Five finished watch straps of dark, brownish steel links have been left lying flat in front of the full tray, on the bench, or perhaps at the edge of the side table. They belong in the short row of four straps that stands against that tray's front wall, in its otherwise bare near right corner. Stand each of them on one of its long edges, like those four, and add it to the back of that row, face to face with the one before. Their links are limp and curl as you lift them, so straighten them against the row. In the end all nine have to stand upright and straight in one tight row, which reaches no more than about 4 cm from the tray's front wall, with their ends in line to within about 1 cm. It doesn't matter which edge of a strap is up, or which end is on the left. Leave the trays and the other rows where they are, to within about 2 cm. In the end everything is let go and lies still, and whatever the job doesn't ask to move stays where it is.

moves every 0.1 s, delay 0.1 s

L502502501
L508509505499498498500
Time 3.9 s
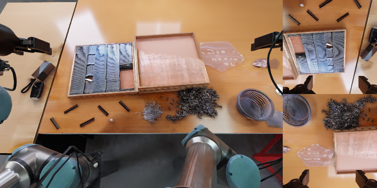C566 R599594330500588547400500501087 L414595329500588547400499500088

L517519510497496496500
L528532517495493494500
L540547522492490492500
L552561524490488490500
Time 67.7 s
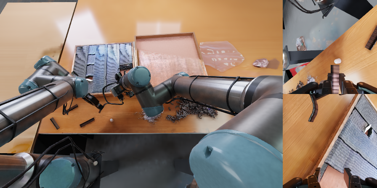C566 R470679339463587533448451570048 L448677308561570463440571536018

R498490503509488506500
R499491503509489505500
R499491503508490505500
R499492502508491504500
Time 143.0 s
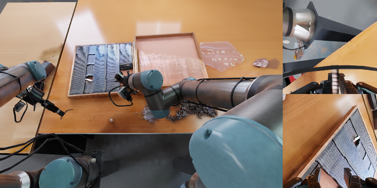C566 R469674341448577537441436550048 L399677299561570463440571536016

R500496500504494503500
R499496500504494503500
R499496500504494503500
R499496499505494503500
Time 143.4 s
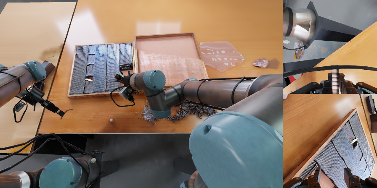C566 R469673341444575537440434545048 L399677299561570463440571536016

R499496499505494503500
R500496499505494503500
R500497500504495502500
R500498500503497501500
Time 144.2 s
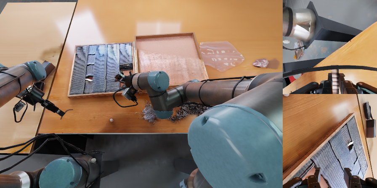C566 R468672341440571537440429537048 L399677299561570463440571536016

L521503528501500502490
L547506556501499503490
L579507583502499503490
L571506572502499502490
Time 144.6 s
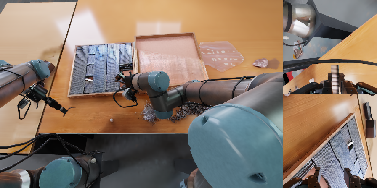C566 R468672341440571537440429536048 L404678305560571464439570536016

L598504580
L620502579
L601500561
L615498556499500498490
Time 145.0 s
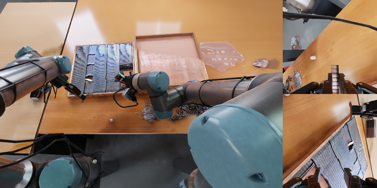C566 R468672341440571537440429536048 L425679325559573465437568537016

L613496543499501497490
L599496532498501497490
L573496521499501497490
L547497512
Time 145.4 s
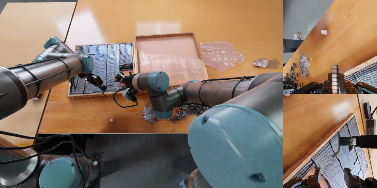C566 R468672341440571537440429537048 L451679336560572464438570537016

L526498506
L513499503
L506500501
L503500501
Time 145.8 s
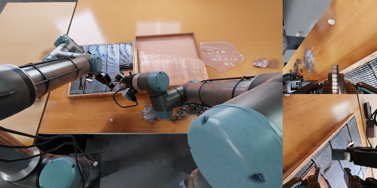C566 R468672341440571537440429537048 L460678338561571464439571537016

hold
hold
hold
hold
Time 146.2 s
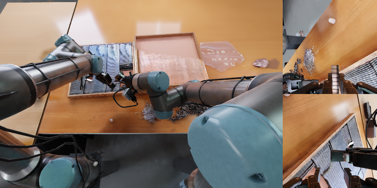C566 R468672341440571537440429537048 L460678339561571464440571537016

hold
R498503501 L501497498
R495506502 L504494497
R493508503 L506492495
R492510504 L508490494
R493509504 L507492494
R494508503 L506492495
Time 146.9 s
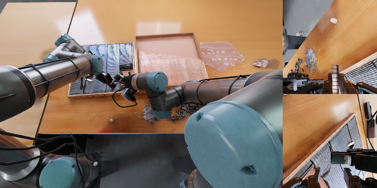C566 R467673342440571537440429536048 L462677338561571464440571537016

R495508503 L506493495
R496506502500500500460 L504495496
R497504502500500500460 L503496497
R498503501500500500460 L502498498
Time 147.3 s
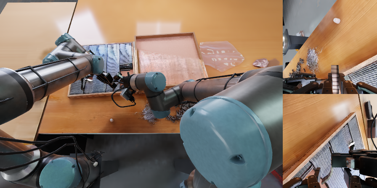C566 R466675342440571537440429536048 L463675337561571464440571537016

R499502501 L501499498
R500502500499500500466
R500501500499500500481
R500501500499500500492
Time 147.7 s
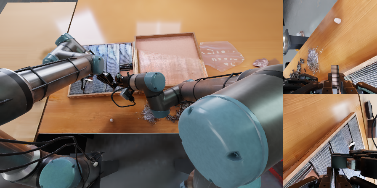C566 R465675343439570537440429536008 L463675337561571464440571537016

R500501500500500500492
hold
hold
hold
hold
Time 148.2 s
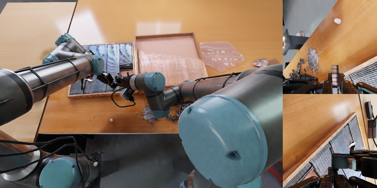C566 R465675342439571537440429537004 L463675337561571464440571537016

hold
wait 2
L500499500499500500526
L499498500499500500526
L498497501499500500526
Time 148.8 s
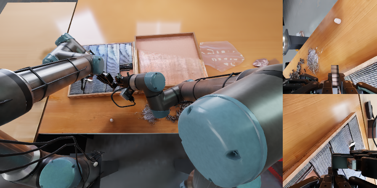C566 R465675342439571537440429537004 L463675337561571464440571537016

L497496501500500500526
L496495502500500500523
L495495503501500500506
L494495503
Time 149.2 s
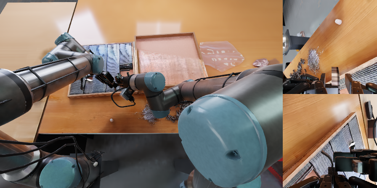C566 R465675342439571537440429536003 L463674337561570463440571536042

L494495503
L495496502
L495496502
L496497502
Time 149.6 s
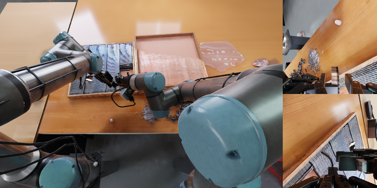C566 R465675343439570537440429536003 L462673337561571463440571536042

L496497502
L496497502
L496497502
L496497502
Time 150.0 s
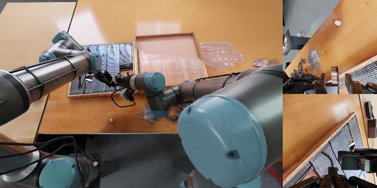C566 R465675343439570537440429536003 L461672337561571463440571536042

L496497502
L496497502
L496497502
L496497502
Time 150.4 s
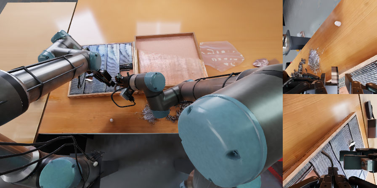C566 R465675343439570537440429536003 L460671337561571463440571536042

L496497502
L497498502
L498498502
L498499501
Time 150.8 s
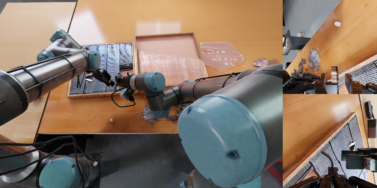C566 R465675343439570537440429536003 L460671338561571463440571536042

hold
hold
L490498502
L466493505
L433484506500500501500
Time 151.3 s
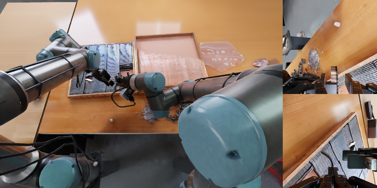C566 R465675342439571537440429536003 L459670338561571464440571537042

L401475503
L381467495
L403472493
L408470486
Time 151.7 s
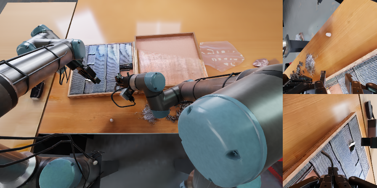C566 R465675342439571537440429536003 L438665339560571464439570537042

L429475484
L450482487
L469488491
L483494495
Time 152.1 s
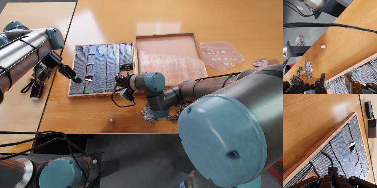C566 R465675342439571537440429536003 L420659336560571464439570537042

L492497497
L497499499
hold
hold
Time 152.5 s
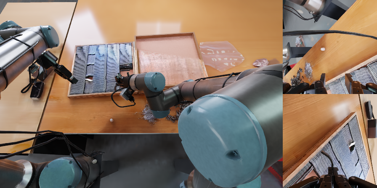C566 R465675342439571537440429536003 L417658335560571464439570537042

hold
R503503503495506497497
R506506505491511495497
R509509508487517492497
R510511508484520490497
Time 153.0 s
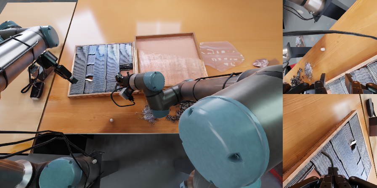C566 R466676343442573537440431541003 L417658335560571464439570537042

R511512509483522489497
R511512509482523489497
R512512509482524489497
R512512509482524489497
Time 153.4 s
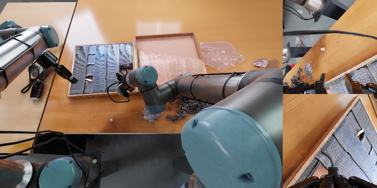C566 R469679345455582535444444560003 L417658335560571464439570537042

R512512509482524489497
R511511509482524489497
R508509507486518491497
R508509506487517492497
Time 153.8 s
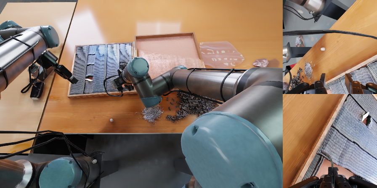C566 R472682348469591529453459578003 L417658335560571464439570537042

R508509506488516492497
R507508505489515493497
R507508505489515493497
R506508505489514493497
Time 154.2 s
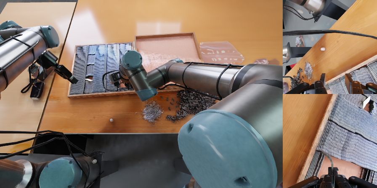C566 R474684349479595523462470588003 L417658335560571464439570537042

R506508505490513493497
R505507504490512494497
R505507504491511495497
R504506503492510495497
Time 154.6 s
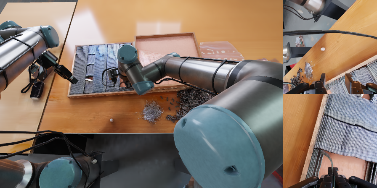C566 R475685351487598517471480594003 L417658335560571464439570537042

R504506503493509495497
R504506503493509496497
R504505503494508496497
R504505503494507497497
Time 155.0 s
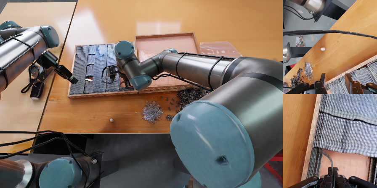C566 R476686351491599512478487597003 L417658335560571464439570537042

R503504503495506497497
R503504503496505497497
R503504502496505497497
R503504502496505497497
